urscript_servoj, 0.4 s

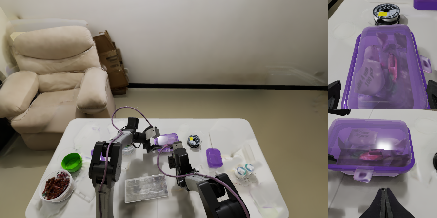R joints 20 95 33 28 6 4, 392 -80 77, 81 17 -56, 21 -98 1, 0. L joints -6 129 88 -21 55 61, 472 10 81, 18 -85 -50, -98 -17 -7, 90. Camera -55 -18 911, 68 0 -73, 0 -100 0
servoj([0.3409, 1.6628, 0.5756, 0.4829, 0.1129, 0.0726]) # right
rq_move(255) # right
servoj([-0.1083, 2.2465, 1.5312, -0.3642, 0.9621, 1.0704]) # left
rq_move(0) # left

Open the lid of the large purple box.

servoj([0.3289, 1.7308, 0.6344, 0.4949, 0.1016, 0.0682]) # right
servoj([-0.1116, 2.2479, 1.5007, -0.3190, 0.9479, 1.0457]) # left
rq_move(17) # left
